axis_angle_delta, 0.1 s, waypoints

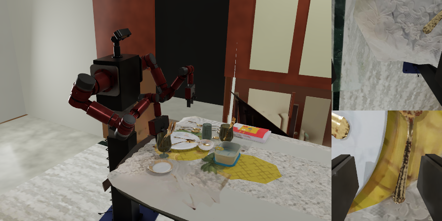R 348 -129 51, 14 -7 -99, -29 -96 3, 47. L 381 434 120, 2 -1 -100, 3 -100 1, 78. Camera 937 -1680 859, -32 88 -34, 94 34 0

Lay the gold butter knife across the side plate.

right position: 1.2 2.6 0.0; rotation: -0.73 0.33 0.59 0.8; gripper: 4.6
